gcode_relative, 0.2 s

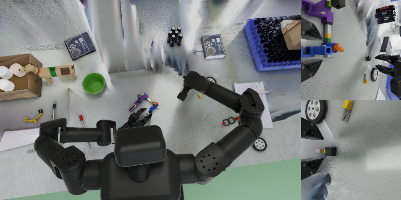R 523 -315 71, 36 -22 -91, 55 83 2, 39. L 321 -29 66, 60 -62 -50, -72 -69 0, 41. Camera 43 -41 1224, 30 -1 -96, -4 -100 -1

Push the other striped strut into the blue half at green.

T1 G91 G1 X7.3 Y-2.8 Z-25.4 A-0.4 B0.3 C0.0 S39.1
T2 G91 G1 X11.5 Y-12.0 Z-9.5 A0.5 B0.0 C1.5 S41.5
